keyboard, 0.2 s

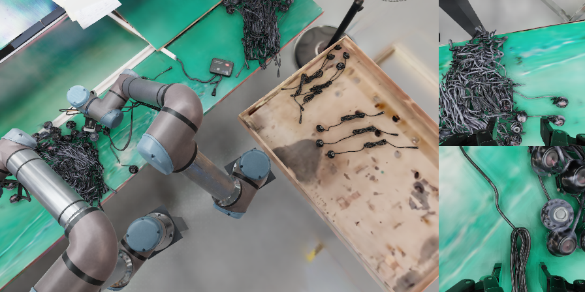R -495 1346 421, 0 100 0, -99 0 14, 48. L -721 1112 145, 0 100 -1, -85 0 -53, 56. Camera 1508, 0 97 23, 100 0 0

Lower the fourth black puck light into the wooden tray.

R> x1 L> x1
